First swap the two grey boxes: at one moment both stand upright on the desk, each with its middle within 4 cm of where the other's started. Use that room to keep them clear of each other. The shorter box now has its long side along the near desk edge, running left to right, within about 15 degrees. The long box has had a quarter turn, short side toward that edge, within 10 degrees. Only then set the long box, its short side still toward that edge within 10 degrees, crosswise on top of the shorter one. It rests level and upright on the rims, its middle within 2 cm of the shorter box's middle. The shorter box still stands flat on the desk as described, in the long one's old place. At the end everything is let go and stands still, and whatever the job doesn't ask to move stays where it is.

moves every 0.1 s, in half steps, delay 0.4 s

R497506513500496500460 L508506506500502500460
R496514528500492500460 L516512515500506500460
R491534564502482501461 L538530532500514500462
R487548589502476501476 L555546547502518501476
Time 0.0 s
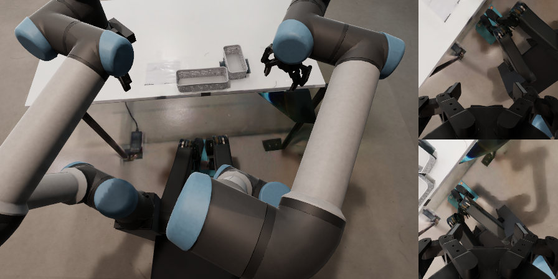C563 R554646375501600499575499433085 L428648377498600498572500431085

R481562617500470503491 L574562562502524501491
R481566624500468503500 L582568568502526501500
R480570628500466503500 L586572571500530500500
R480570628500464503500 L586572571500530500500
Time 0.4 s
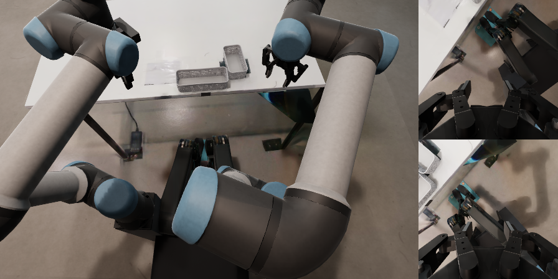C563 R553649382500600500579500438049 L432650381498600499569501428049

R480570628500464503500 L585572570502530501500
R480568628499464504500 L585572570500528503500
R478570627499466504500 L585572570502528501500
R478570627498466503500 L586572571500528500500
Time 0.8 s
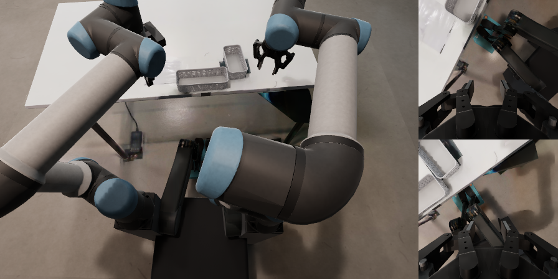C563 R550660404499600501589501455044 L447661393498600501556502417044

R480570628500466503500 L586572571500530500500
R480570628500464503500 L586570571502530501500
R480570628500464503500 L586570571502530501500
R478572627498464503500 L586570571503528500500
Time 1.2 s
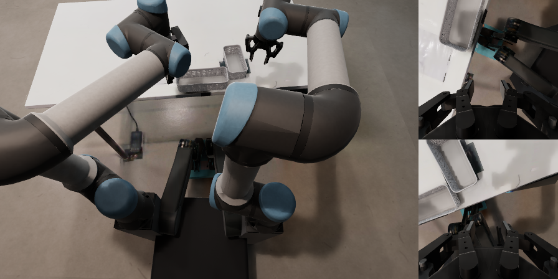C563 R547672428497600501597503476044 L462673406498600503541503409044

R480568621498468503500 L580566567500526500500
R481566614498470503500 L572560560500524500500
R485548582499478502500 L551542542500518500500
R489536554499484502500 L536530528500512500500
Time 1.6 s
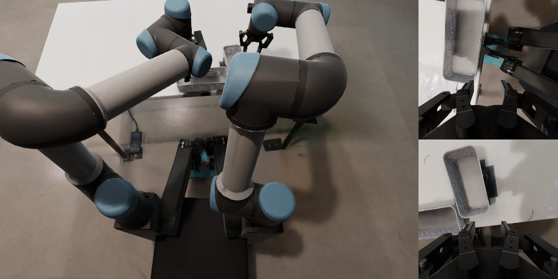C563 R544684451495600500600505498044 L478685420499600504524505403044

R493518520499492502500 L515516509
R494512508 L509510505
R497506498 L501504498
R497506498 L501504498
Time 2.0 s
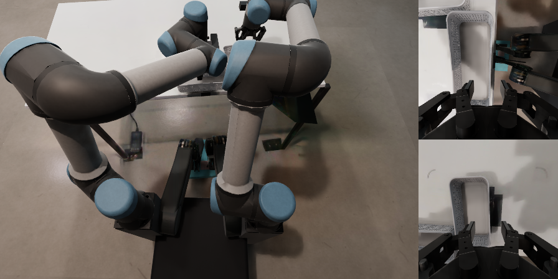C563 R541693469494600499599506514044 L489694430500600505510505401044

R497506498 L500504497
R497506498 L500504497
R498504496 L500504497
L500504497
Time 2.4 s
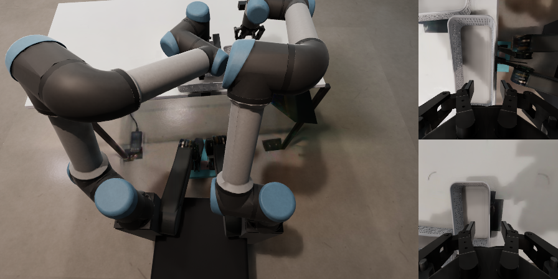C563 R541695472494600499598506517044 L491695431500600505509505401044

hold
hold
hold
R501516496 L502518497
R500532493 L504532495
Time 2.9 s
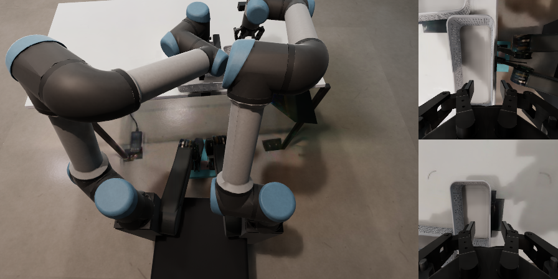C563 R541695471493600499598507517044 L491696431500600505509505401044

R500564487 L506566495
R500586487500502500500 L506586495
R500586490 L505584496
R498568496 L503564500
R498546499 L500544503
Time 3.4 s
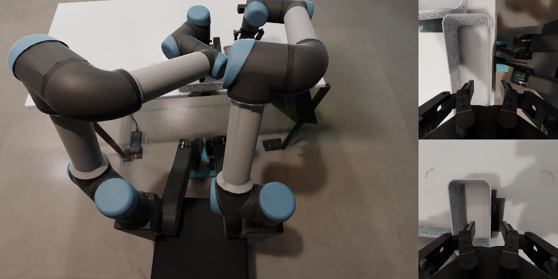C563 R540699470493600499598507517044 L491700430500600505509505400044

R498540499 L499538502
R500528500 L499524502
R500520500 L499516502
R500510500500500500460 L499506502500500500460
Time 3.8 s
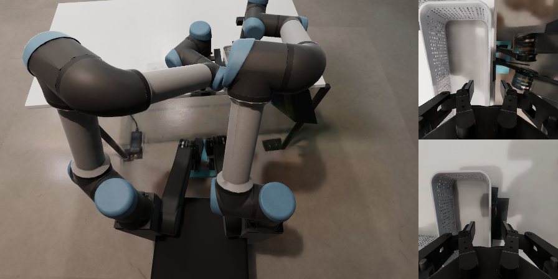C563 R540712469493600499598507516044 L492713430499600505509505400044

R498506499500500500460 L499502502500500500460
R500504500500500500460 L499500502500500500460
R500504500500500500473 L499500502500500500473
R500504500500500500487 L499500502500500500487
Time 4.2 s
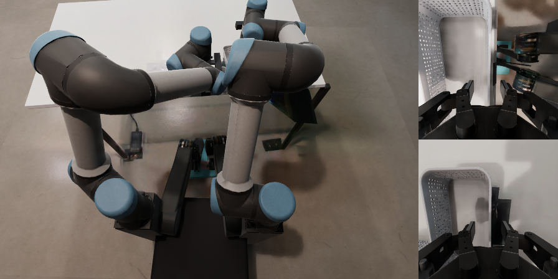C563 R540716469493600499598507516043 L492717430499600505509505400043

hold
hold
R500498500 L499486502
R500492500 L499474502
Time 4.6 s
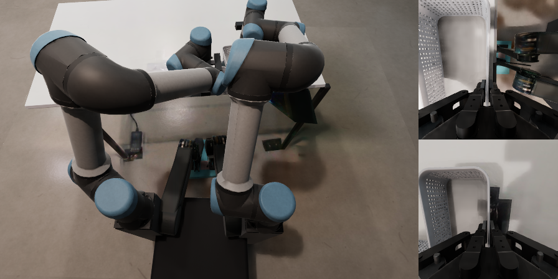C563 R540716469493600499598507516004 L492717430499600505508505400005

R500478500 L492444501
R500464500 L483422499
R502446501 L451412498
R500436503 L424420494
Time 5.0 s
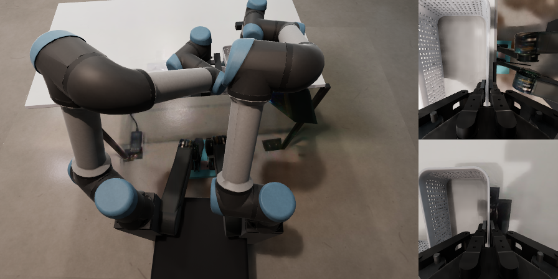C563 R540716469493600499598507516004 L492717430499600504508504400005

R500436503 L404440494
R500442503 L403456491
R500458503 L425474493
R500466503 L448482493
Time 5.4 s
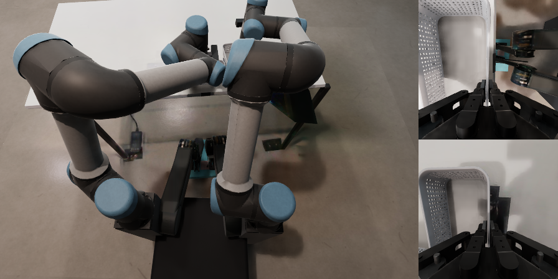C563 R540711468493600498598507516004 L487705429499600504508504400005

R500478503 L478490496
R500482503 L491492498
R500488503 L498494499
R500488503 L498494499
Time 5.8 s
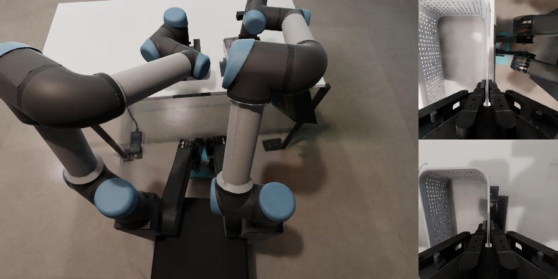C563 R540704468493600498598507516004 L471699428499600504508504400005

R502492501 L500494500
R502496501 L500494500
L500496500
hold
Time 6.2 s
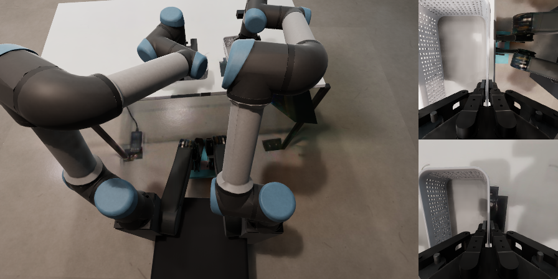C563 R540702469493600498598507516004 L469698428499600504508504400005

hold
hold
L496498502501506498496
L492498504501510498496
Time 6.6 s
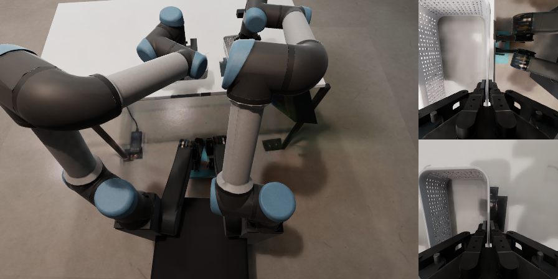C563 R540702469493600499598507516004 L469698428499600504508504400005

R490500493500510500496 L481498511500524500496
R481500485500520500496 L472498516500534500496
R453500466500544500496 L459498524500550500496
R434502452500562500496 L451498528500558500496
R415502437500580500496 L446498531499564502496
R412502435500584500496 L446498531499566502496
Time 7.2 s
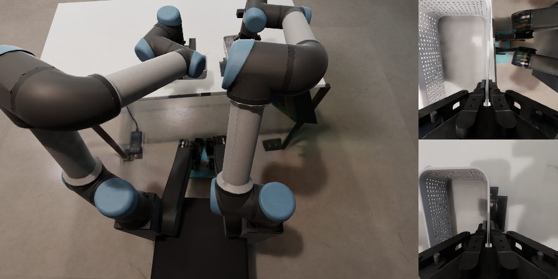C563 R539701468493600499599507513004 L467697429500600505499505400005

R407502431500588500496 L446498531500566500496
R407504431499588502496 L446498531500566500496
R407504431499588502496 L446500531500564500496
R408504432497586500496 L446500531499566502496
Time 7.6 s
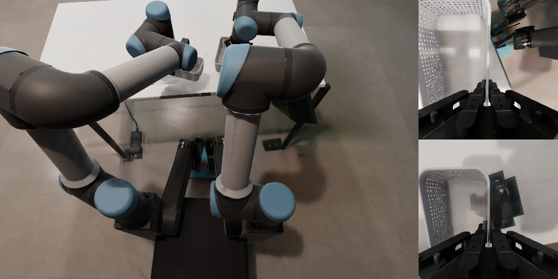C563 R528701460494600502596507474004 L459696434502600505464505407005

R407510431498586499496 L446500531499566502496
R408516429498586499496 L446500531499566502496
R418536437500578500496 L446500531498564499496
R429552445500568500496 L446500531498564499496
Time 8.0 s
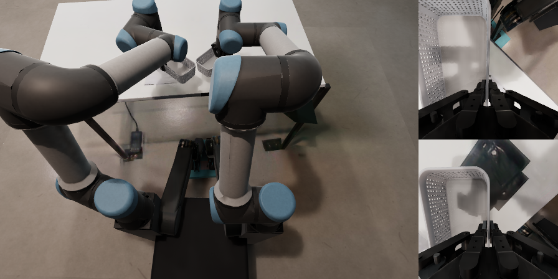C563 R511701449495600505568507427004 L449695439504600504429505429005

R455562463500542500496 L454500527497556500496
R474560478498522499496 L460502522499548502496
R495552491 L473504515499532502496
R496546495 L481506511500522500496
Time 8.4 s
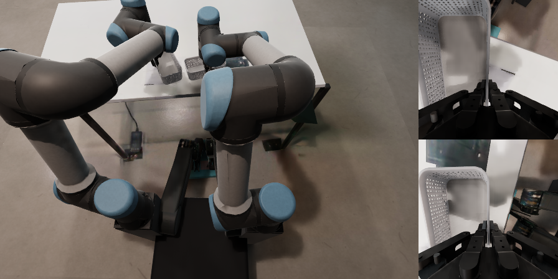C563 R496704437498600507524507403004 L439694444505600502407505464005

R499536494 L492506507500508500496
R499528494 L496506505
R499518494 L499506502
R499514494 L499506502
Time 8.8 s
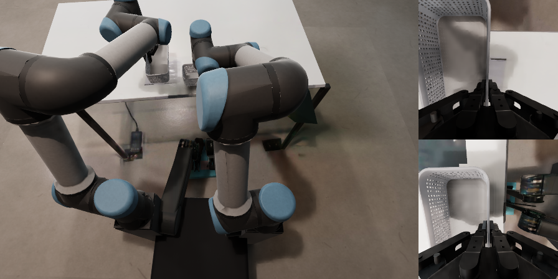C563 R491713434499600508509508401004 L433693448505600501401505490005

R499512494497500500531 L499506502
R499512494497500500531 L499504502
R499512494497500500531
R501508496498500499519
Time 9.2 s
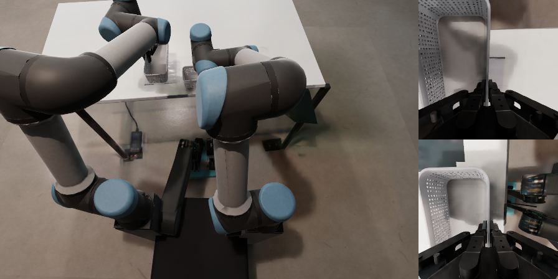C563 R491715434499600508509508401004 L432693448505600501400505493005

R501504498500500500507
hold
hold
hold
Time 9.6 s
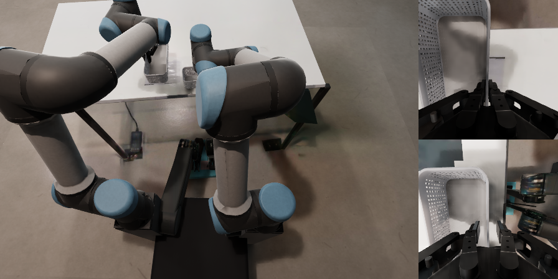C563 R491716434499600507509507401032 L432694448505600500400505493005

hold
R500486500
R500472500
R504436498
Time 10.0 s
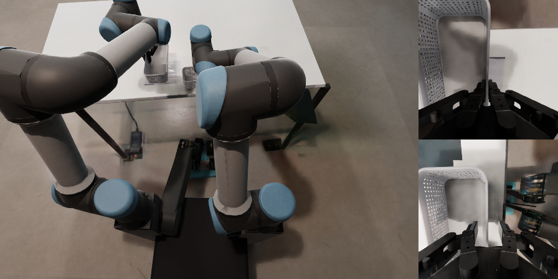C563 R491717434499600507509507401036 L432694448505600500400505493005

R504410498
R529394479500500500540 L516500502
R551398463500500500540 L531500506
R583414441500500500540 L573500516
R595428429500500500536 L603500524
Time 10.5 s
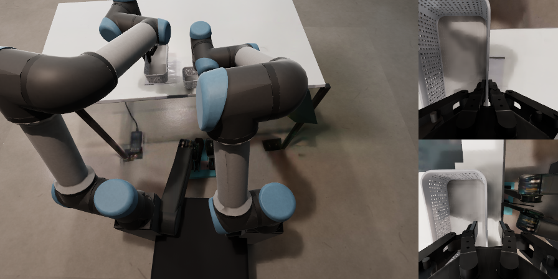C563 R492711433499600506509506401036 L432694448505600500400505493005

R605442419498500499524 L635500528
R605444419497500500512 L642500528
R606448418 L648502530
R606448418497502500500 L648502530
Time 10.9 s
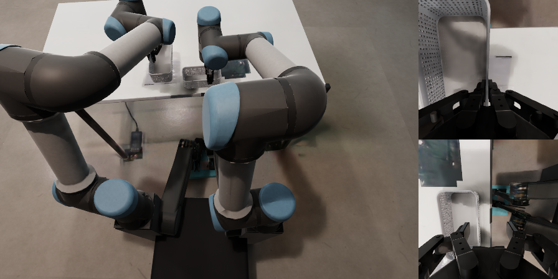C563 R501695426499600505509505401067 L440694450505600500400505493005

R606450418 L646502529
R606450418 L648500528
R607452416500500500500 L646502529
R605450416497500500500 L648502530
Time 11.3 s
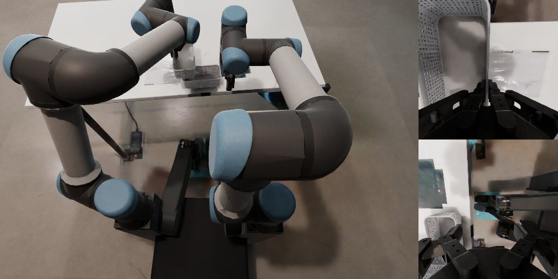C563 R520686411499600503509503400085 L465694456505600501400505493005

R606450418 L646506529
R605450416 L648508528
R599456420498500499500 L621532523
R592458427 L598552517
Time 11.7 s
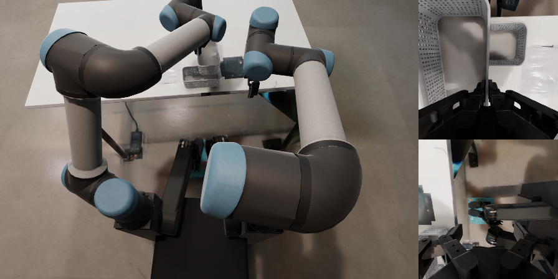C563 R539678396500600502509502400085 L491694461505600501400505493005

R566470447 L552580507
R547476465 L528592504
R519488485 L506584499
R509492495 L504566498
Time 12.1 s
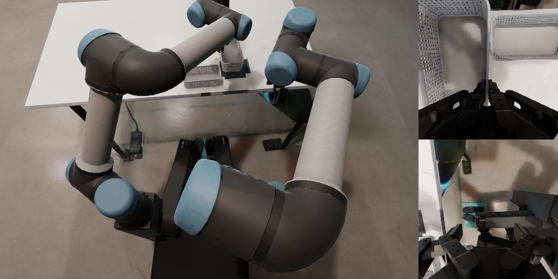C563 R557670381500600500509500400085 L514697466505600501400505493005

R500496500 L502544497
L502538497
L502526497
L502520497
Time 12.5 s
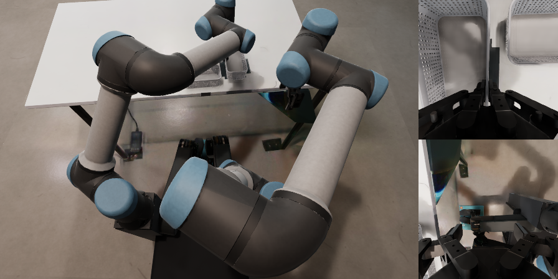C563 R565667376500600499509499400085 L519711468505600501400505493005

L501512496
L501508496
L501506496499500502521
L501504496499500502521
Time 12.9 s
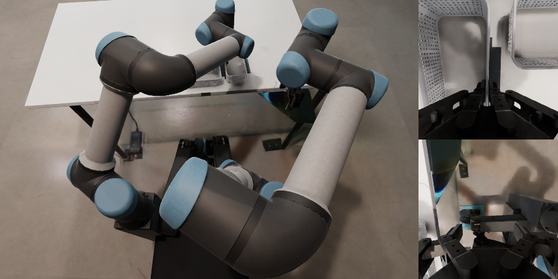C563 R565667376500600499509499400085 L519717468505600501400505493005

L501504496497500500521
L502502497498502499509
hold
hold
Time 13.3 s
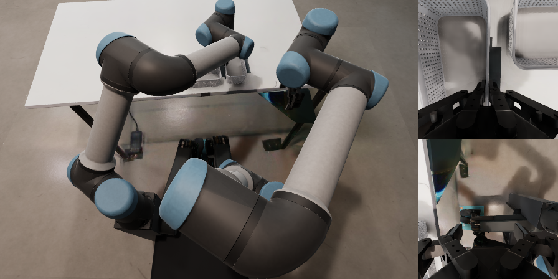C563 R565667375500600499509499400085 L519718468505600501400505492011

hold
hold
L500500500500500500474
L500500500500500500474
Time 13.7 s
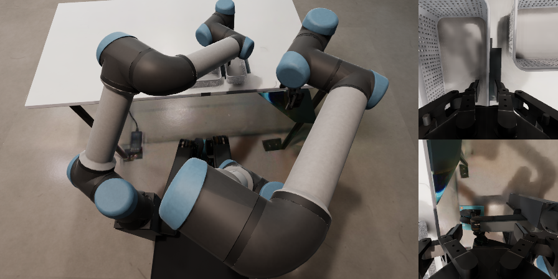C563 R565666376500600500509500400085 L520718467505600500400505493026

L500500500500500500477
L500500500500500500491
hold
hold
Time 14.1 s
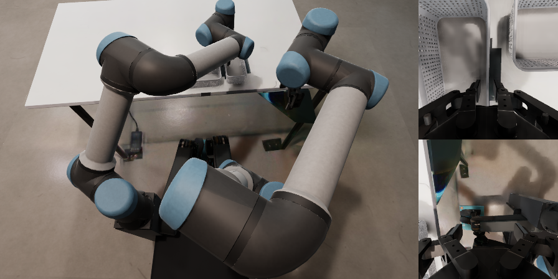C563 R565666376500600500509500400085 L520718467505600500400505493016

L500484500
L500468500
L500426500
L502392501
L488382493
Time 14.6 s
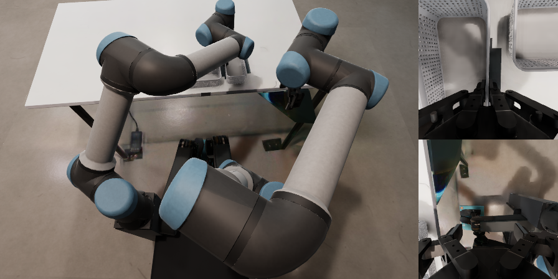C563 R565666376500600500509500400085 L520718467505600500400505493005

L472398484
L433434459
L404458441
L380486426
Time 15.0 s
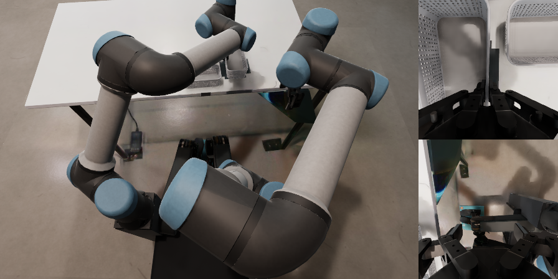C563 R565666376500600500509500400085 L519707467505600499400504493005

L376494425
L379502427
L387502431
L418498449
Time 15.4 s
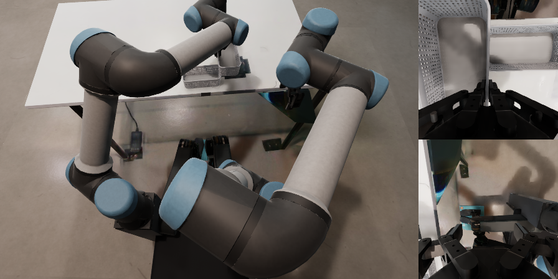C563 R565666376500600500509500400085 L507697459505600499400504493005

L443496466
L474494488
L488494496
L499492502
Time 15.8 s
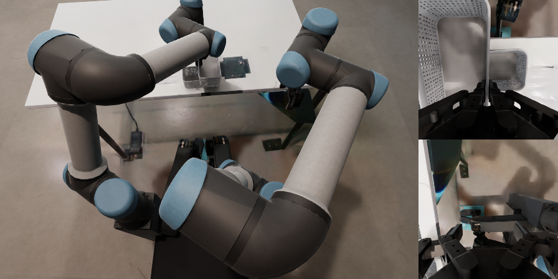C563 R565666376500600500509500400085 L486699446505600499400505493005

L499492502
L499492502
L499492502
L500494500
